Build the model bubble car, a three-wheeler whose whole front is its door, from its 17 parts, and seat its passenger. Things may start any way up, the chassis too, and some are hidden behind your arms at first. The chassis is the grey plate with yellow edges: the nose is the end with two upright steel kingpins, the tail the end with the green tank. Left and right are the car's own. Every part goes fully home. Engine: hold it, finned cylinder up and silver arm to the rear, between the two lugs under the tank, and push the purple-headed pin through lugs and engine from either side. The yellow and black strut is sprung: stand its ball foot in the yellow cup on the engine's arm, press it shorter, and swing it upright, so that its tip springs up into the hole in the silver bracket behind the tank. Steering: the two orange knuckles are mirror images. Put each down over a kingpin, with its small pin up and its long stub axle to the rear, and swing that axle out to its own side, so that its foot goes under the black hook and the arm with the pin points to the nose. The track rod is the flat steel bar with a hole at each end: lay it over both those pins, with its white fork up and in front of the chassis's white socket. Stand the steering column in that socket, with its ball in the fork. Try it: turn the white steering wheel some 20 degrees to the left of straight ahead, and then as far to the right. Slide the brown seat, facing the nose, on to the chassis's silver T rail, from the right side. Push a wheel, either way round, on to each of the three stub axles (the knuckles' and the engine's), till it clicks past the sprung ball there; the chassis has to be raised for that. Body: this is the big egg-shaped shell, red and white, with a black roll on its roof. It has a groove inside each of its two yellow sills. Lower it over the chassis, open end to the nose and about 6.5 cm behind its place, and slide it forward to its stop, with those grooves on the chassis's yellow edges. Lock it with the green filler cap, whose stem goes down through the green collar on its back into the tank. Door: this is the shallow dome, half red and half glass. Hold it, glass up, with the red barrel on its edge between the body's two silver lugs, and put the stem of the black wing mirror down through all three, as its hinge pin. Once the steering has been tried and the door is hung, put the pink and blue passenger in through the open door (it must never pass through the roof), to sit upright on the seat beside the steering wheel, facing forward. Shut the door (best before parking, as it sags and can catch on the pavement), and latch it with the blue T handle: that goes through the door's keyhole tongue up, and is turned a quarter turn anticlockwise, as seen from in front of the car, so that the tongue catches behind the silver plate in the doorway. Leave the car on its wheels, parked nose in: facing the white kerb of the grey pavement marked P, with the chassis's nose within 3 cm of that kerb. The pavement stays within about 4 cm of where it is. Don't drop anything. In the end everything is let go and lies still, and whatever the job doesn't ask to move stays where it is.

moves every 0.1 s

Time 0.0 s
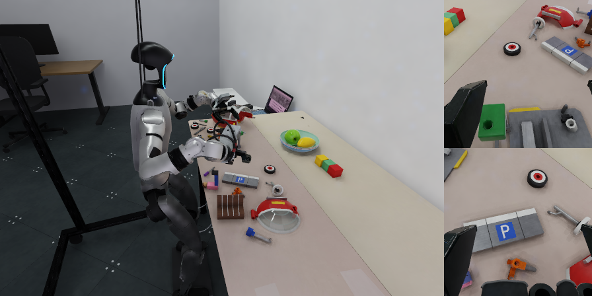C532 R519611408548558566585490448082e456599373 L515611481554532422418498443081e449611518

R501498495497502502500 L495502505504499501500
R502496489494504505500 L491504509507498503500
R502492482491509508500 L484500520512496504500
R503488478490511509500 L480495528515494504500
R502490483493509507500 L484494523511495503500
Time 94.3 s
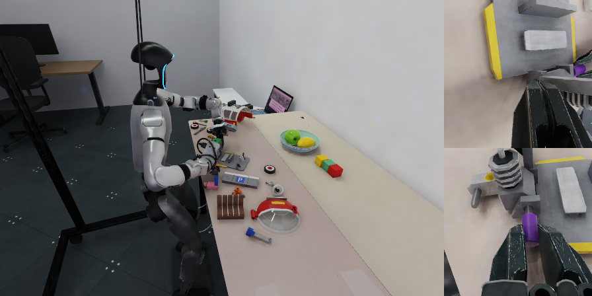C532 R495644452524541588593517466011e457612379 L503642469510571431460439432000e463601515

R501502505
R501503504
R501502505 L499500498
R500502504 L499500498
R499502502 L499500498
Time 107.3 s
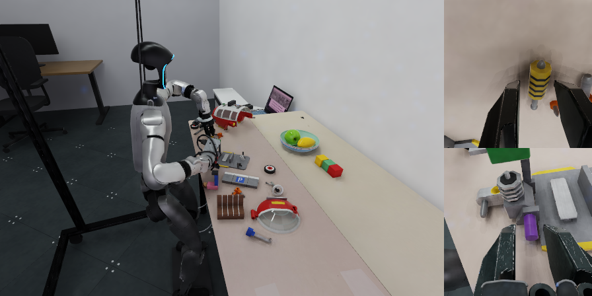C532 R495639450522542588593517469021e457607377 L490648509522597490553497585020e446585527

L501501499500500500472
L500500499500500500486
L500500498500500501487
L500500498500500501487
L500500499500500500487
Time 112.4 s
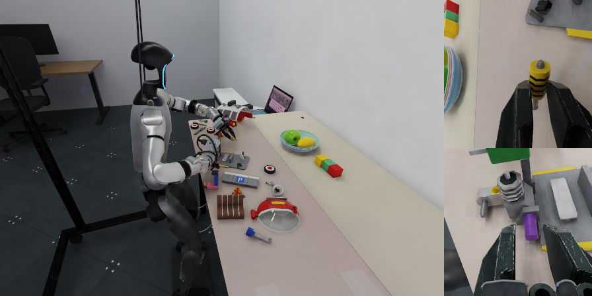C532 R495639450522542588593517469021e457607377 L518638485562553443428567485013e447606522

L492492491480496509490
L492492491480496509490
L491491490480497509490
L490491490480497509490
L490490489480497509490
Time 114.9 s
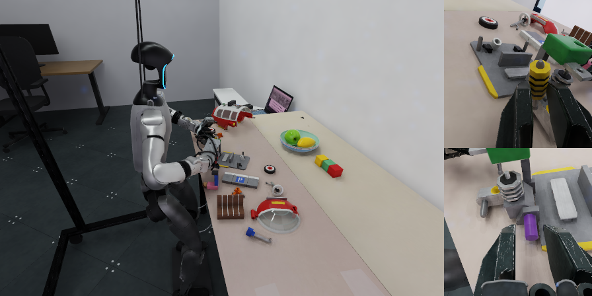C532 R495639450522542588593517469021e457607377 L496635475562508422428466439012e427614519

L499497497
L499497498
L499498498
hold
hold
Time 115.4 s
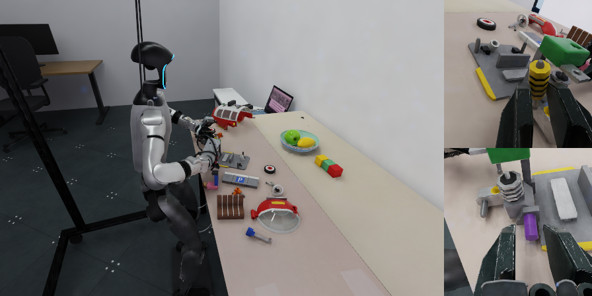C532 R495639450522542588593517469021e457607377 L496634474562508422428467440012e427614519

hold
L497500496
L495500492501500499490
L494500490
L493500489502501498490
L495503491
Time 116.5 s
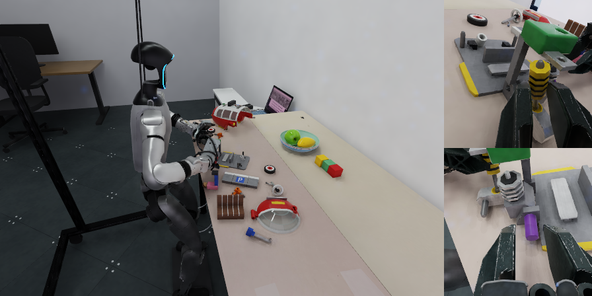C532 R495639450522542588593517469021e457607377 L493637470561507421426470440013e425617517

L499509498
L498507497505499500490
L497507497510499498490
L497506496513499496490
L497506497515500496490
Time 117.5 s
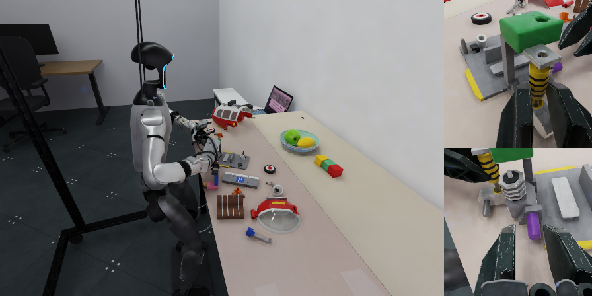C532 R495639450522542588593517469021e457607377 L492638468565521427425500434012e424614519

L497505499505500500490
L498506499
L498506500
L498506500
L498505500
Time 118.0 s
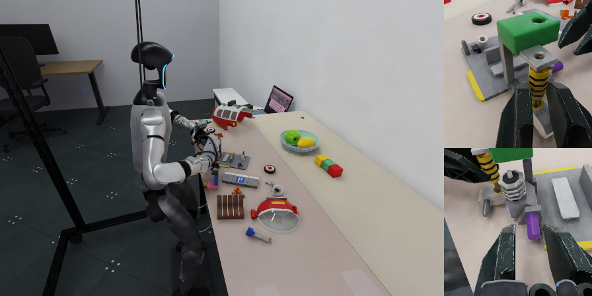C532 R495639450522542588593517469021e457607377 L492638467565522427425503434012e424614519

L498505500
L498505500
L498504500
L499504500
L499503500
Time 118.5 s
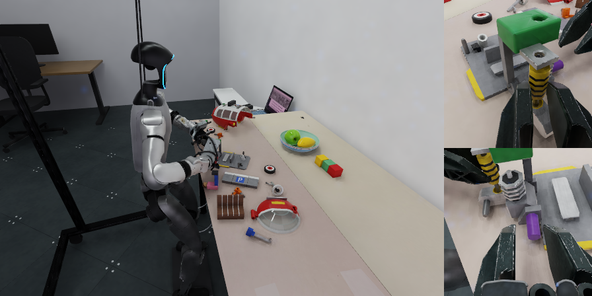C532 R495639450522542588593517469021e457607377 L492638467565523428426503433012e424614519

L499502500
hold
hold
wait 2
L500500500501499502490
L501499500501499504490
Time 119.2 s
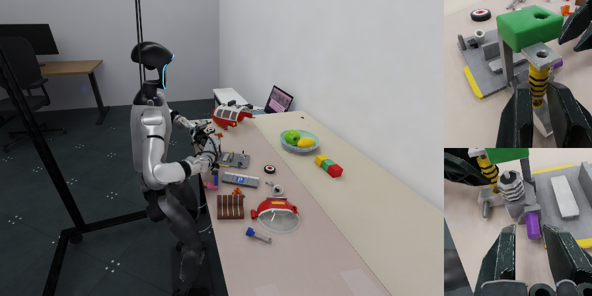C532 R495639450522542588593517469021e457607377 L492639467565525428425502433012e424614519

L501497500501499503490
L502496500
L502495500
L502494500
L502494500499499499514
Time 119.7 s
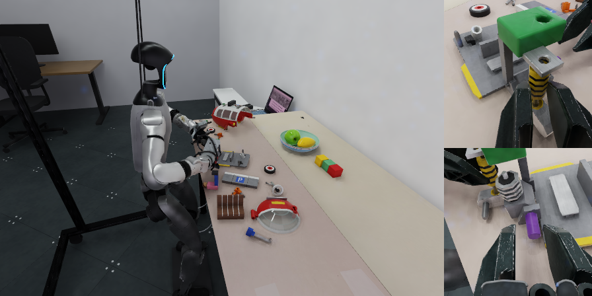C532 R495639450522542588593517469021e457607377 L492638467564528429426501433014e425612520

L502495501499499499508
L502496501499499499505
L505490499498499496500
L505490499498499496500
L505490499498500496500
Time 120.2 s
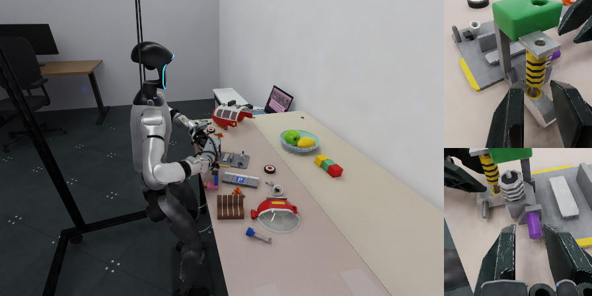C532 R495639450522542588593517469021e457607377 L491640468564530429426500433021e424612521

L504490499498500496500
L499491503498500497500
L495493507
L493494509
L496495505
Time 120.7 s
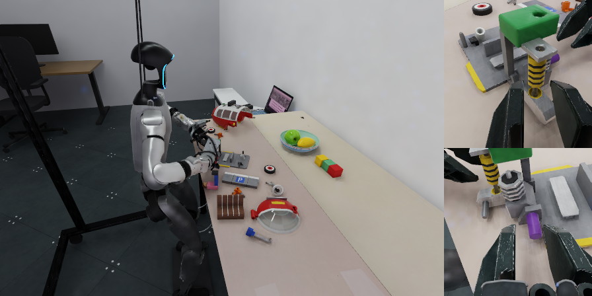C532 R495639450522542588593517469021e457607377 L490637470565528429426500433021e423610521

L497496504
L496497505
L494497506
L494496506
L495496506
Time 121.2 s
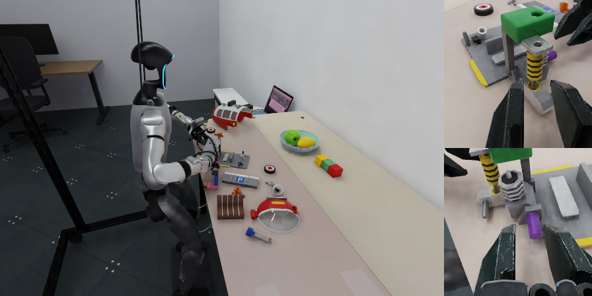C532 R495639450522542588593517469021e457607377 L488636472565527429426500433021e421608522

L497497504
L499498502
hold
hold
hold
R496497502 L500501502503503500500
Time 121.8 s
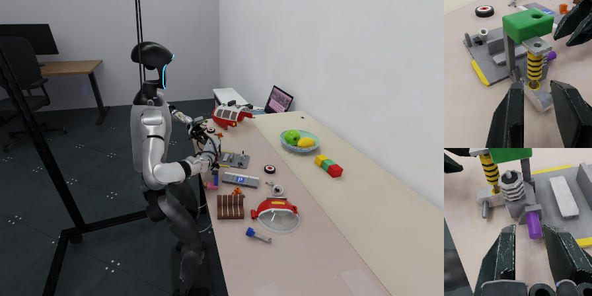C532 R495639450522542588593517469021e458606376 L487635473565527429426501433021e420606523

R493495505 L500501502506505501500
R500484497496500497540 L499502502509508501500
R510475488492501495540 L497503501510509502500
R516470483489501494540 L497502500510509501500
R519470481492499493527 L497503502511509501500
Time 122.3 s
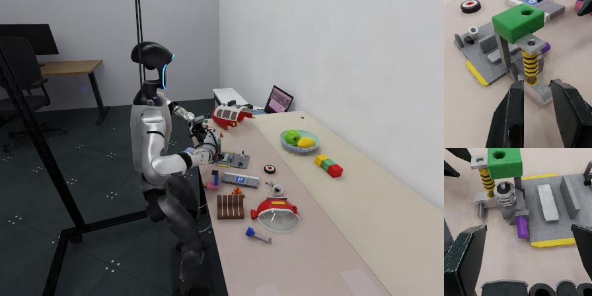C532 R498631446524550583594508468071e459598374 L487635473555536425418508443021e423603525

R521474476494497493515 L497503503512509501500
R523475473496496493505 L498503504512509502500
R525476470499496494500 L499502505512509502500
R523479468500495496500 L499502506512508501500
R523481465500494497500 L499503507513508501500
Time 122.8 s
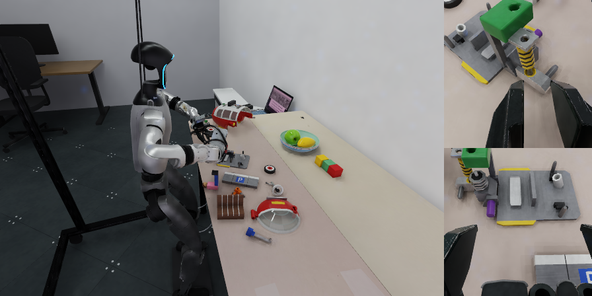C532 R505624433520555581597501475081e459587372 L486635475544549425411515457021e427599527

R517485477501496497500 L499503505509505501500
R517483477500498495500 L501501506509505501500
R517479474499497492500 L503500508510505501500
R521475467498497490500 L505498511513506500500
R517480477499498491500 L503501509509504501500
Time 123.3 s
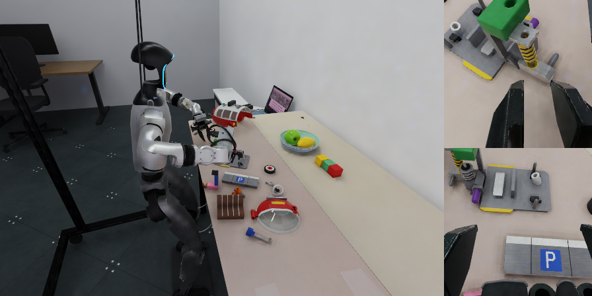C532 R511617422519554582598495481081e459584372 L486634477537559429407520469021e431596528

R510489488499500495500 L507497511512505500500
R505494496500501497500 L513493515516507499500
R504495498 L525488516518507498500
R504496498 L532488515517506499500
R504496498 L531491512513503500500
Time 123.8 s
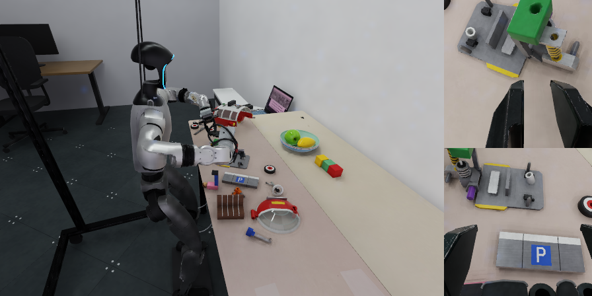C532 R512616420520554582598493481081e459584372 L495628479530571437405528486021e441595527

R503497498 L532498507513502502500
R502498499 L536503501513503504500
L537503498512503503500
L534511498515502506500
L532514496518502506500
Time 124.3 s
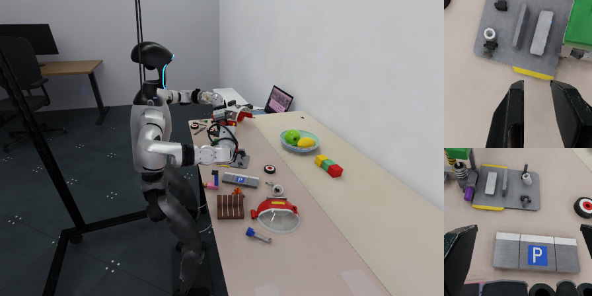C532 R513615420521554582598491481081e459583372 L508629475521583448403525501021e459595519

L529516494521502507500
L525515496522502506500
L520512495523502506500
L517510494522502505500
L513507490522501504500
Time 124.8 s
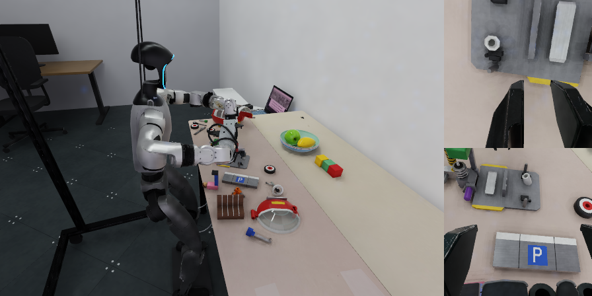C532 R513615420521554582598491481081e459583372 L516635468507596473402512516021e474592504

L510505489521501504500
L507502492515500502500
L506499497511499501500
L503498496509499500500e506486484
L503496493508500500500e505485482
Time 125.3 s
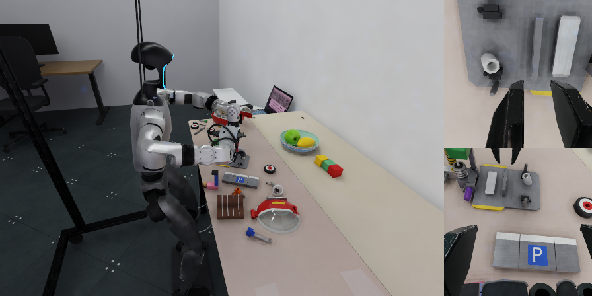C532 R513615420521554582598491481081e459583372 L516637462502600492403503522021e479589492

L502497494506499500500
L502498496505498500500
L504496496505499499500
L504495496505499499500
L504495496505499499500
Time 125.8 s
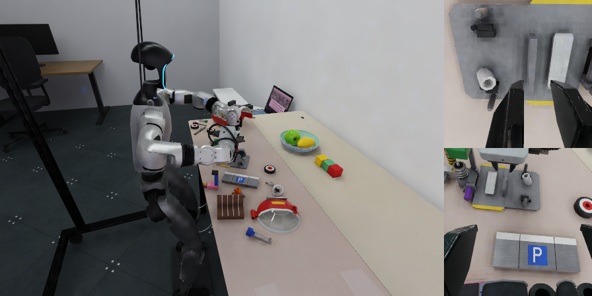C532 R513615420521554582598491481081e459583372 L514638459498600497403499524021e480587487

L505494498504499498500e501488489
L506494500503499498500e501489493
L506495503502498498500
L506496503501498498500
L506495502501499497500
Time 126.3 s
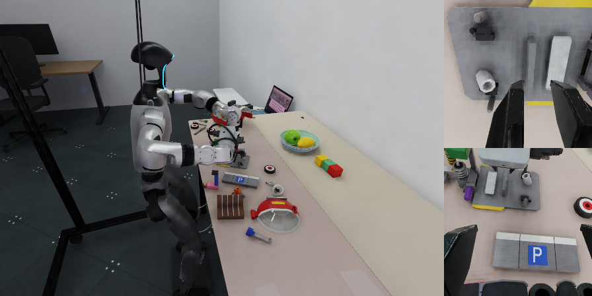C532 R513615420521554582598491481081e459583372 L514638458497600500403498523021e480585485

L506495502501499497500
L505496502501499497500
L504497501
L502498501
hold
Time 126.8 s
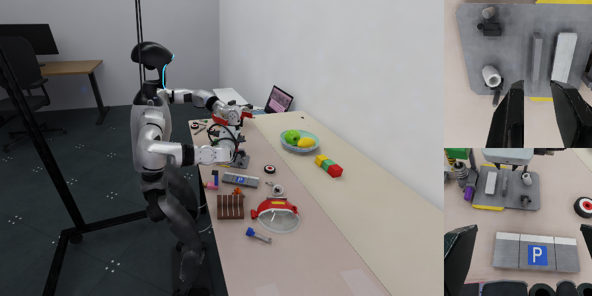C532 R513615420521554582598491481081e459583372 L515637458500600500403500523021e480585484

hold
hold
hold
L500508500
L500514499
L500514499
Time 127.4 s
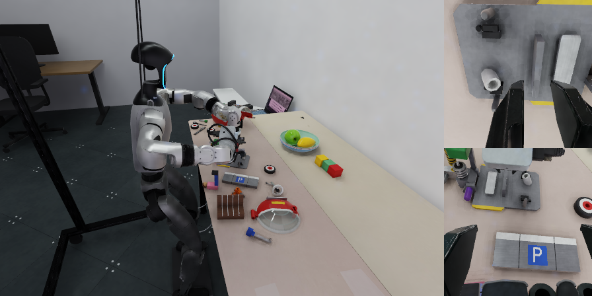C532 R513615420521554582598491481081e459583372 L516639458500600500403500522021e480586484

L500513499
L499512499
L499513499
L499511500
L499509500
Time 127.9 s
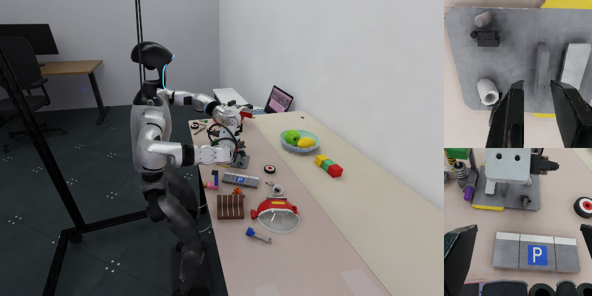C532 R513615420521554582598491481081e459583372 L516643458501600500402500522021e480589483

L499508500
L499509500
L498511500
L498508500e500500496
L499505499500500501479e500498496
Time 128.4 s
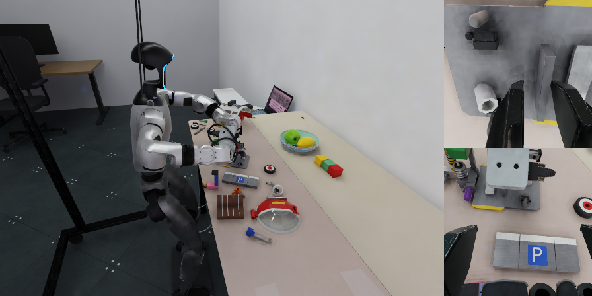C532 R513615420521554582598491481081e459583372 L516646458501600501402501522015e480590483

L497503499500500502479
L498502499500500501491
L498502499499500501494
L499502499499500501494
L499502499499500501495
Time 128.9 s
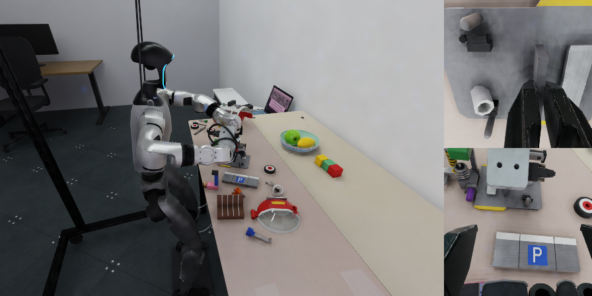C532 R513615420521554582598491481081e459583372 L516646458500600501402500522006e480589482

L499502499
L498502499
L498502499
L498502499
L499501499
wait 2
L499501499
L499501499
L499501499
L499501499
L498501499
L499501499
L499490499
L499479499
L498478499
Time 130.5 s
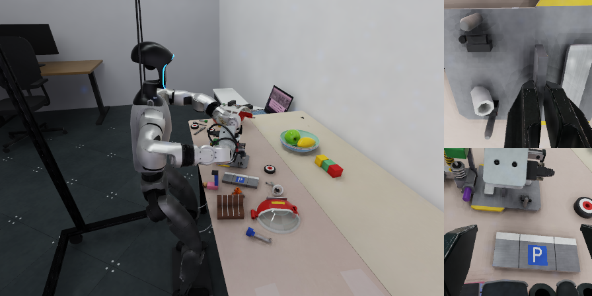C532 R513615420521554582598491481081e459583372 L515644458499600500403499523006e480588483

L503480501
L505482503501507498495
L506480505500515497495
L506479505500521496495
L505480506501522495495
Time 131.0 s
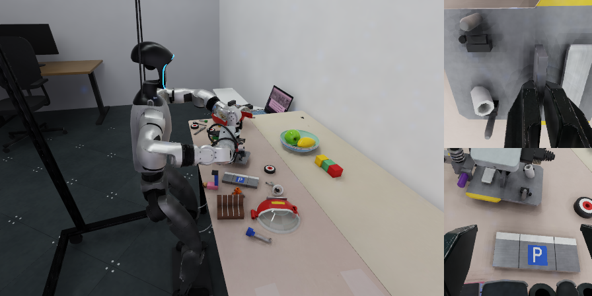C532 R513615420521554582598491481081e459583372 L515639459499600498408500538006e480584486

L504481503501523495495
L503482503501523496495
L503483504502523495495
L503484505502523495495e498484506
L503485504502523494495e498484506
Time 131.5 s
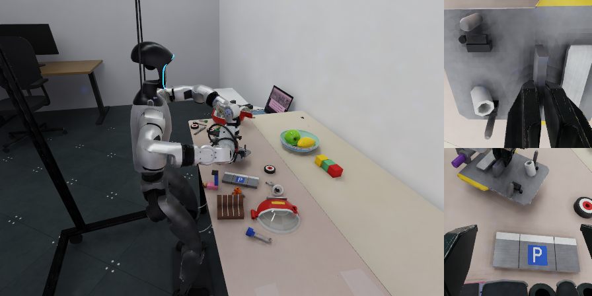C532 R513615420521554582598491481081e459583372 L515635460503600499426503568006e480581490

L503486504501522495495
L502489503501522495495
L503488504502522494495
L504489504502522493495
L504489505502522493495
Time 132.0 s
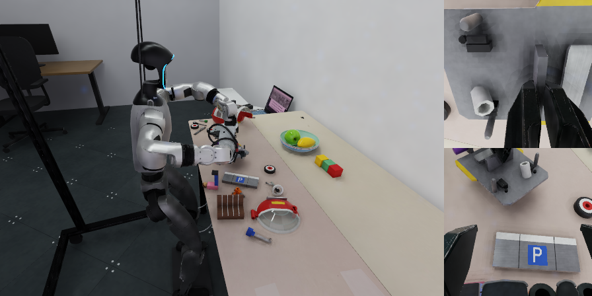C532 R513615420521554582598491481081e459583372 L514633460506600497453506588006e479579492

L504491505502522494495
L503491505502522494495
L503493505502522494495
L502494506502522494495
L501496507503522495495
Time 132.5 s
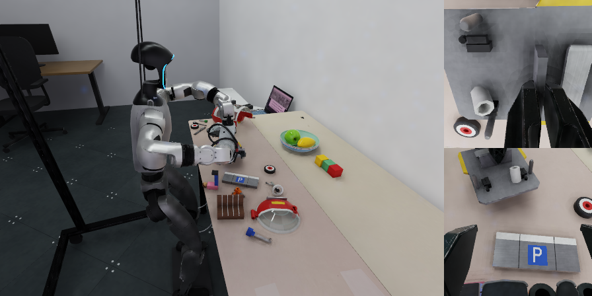C532 R513615420521554582598491481081e459583372 L512634461508599494486507599005e479578493

L501497508503522495495
L499499508503521496495
L498500509503521497495
L496503511504521499495
L496504512504522499495
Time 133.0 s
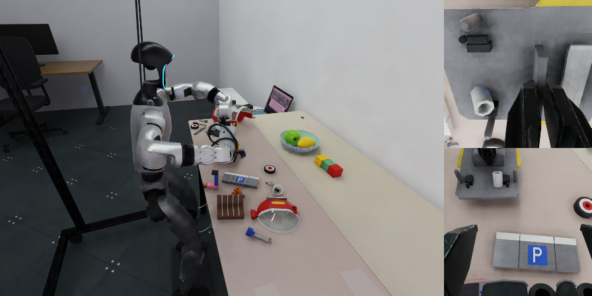C532 R513615420521554582598491481081e459583372 L509637463506600494519505598005e479579494

L496504513504520500495
L497503512504518500495
L499501512504514499495
L501500510504511499495
L502499509503508498495
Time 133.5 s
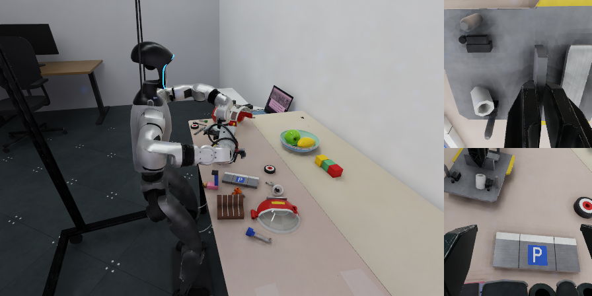C532 R513615420521554582598491481081e459583372 L505640467501600496542503591005e479581493

L503499509503507498495
L503499508503507498495
L503499508503508498495
L504498507502506498495
L506497506502503497495
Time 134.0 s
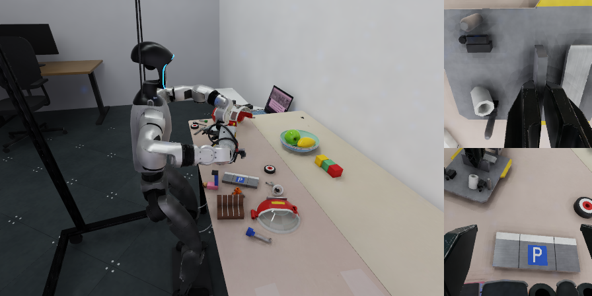C532 R513615420521554582598491481081e459583372 L503642469498600498551503586005e479582493

L507495504502501497495
L507495503501500497495
L507494502501500497495
L507494503501499496495
L506495503501499497495
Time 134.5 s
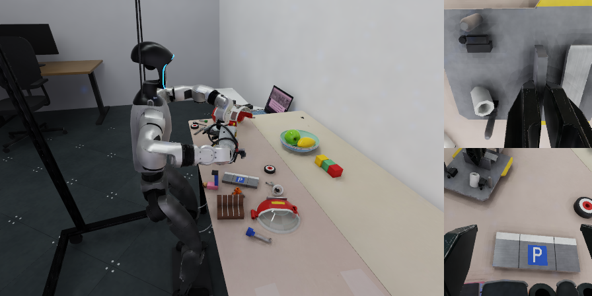C532 R513615420521554582598491481081e459583372 L504642470499600500552501586006e479582493

L504496500
L502498498
hold
hold
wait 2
L500507501
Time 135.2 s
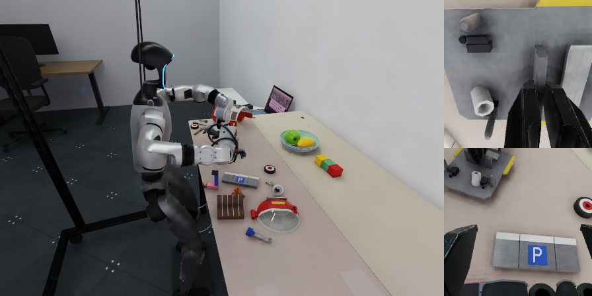C532 R513615420521554582598491481081e459583372 L505641470500600499552501586006e479582493

L500515500502500500495
L500516500
L501513501
L500507504501500500514
L499505503501500500513
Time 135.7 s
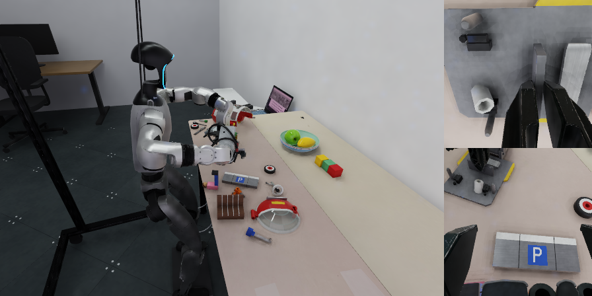C532 R513615420521554582598491481081e459583372 L506645470501600501552499586012e479584492

L498503501500500501510
L498503500
L498503500
L498503501
L497494501
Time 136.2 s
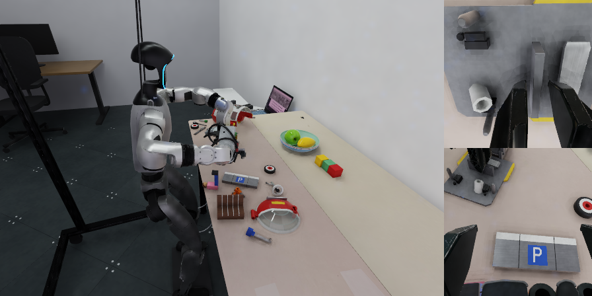C532 R513615420521554582598491481081e459583372 L506645470501600501552499586017e479583492

L497486501
L497478499
L497477498e499478499
L497485499e499483499
L497495500
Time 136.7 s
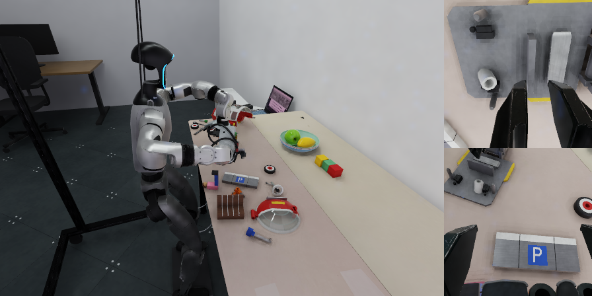C532 R513615420521554582598491481081e459583372 L506637470501600502552498585017e479577492

L497502500
hold
hold
hold
hold
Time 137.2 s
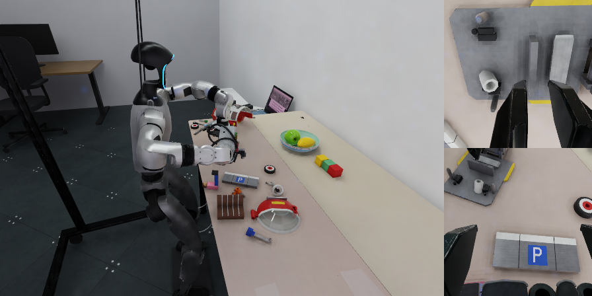C532 R513615420521554582598491481081e459584372 L505638470501600501552499585017e479577492

R501496499501496500460
R502493498502492499460
R511499494498488497460
R517510491493486497477
R518521488486487497489
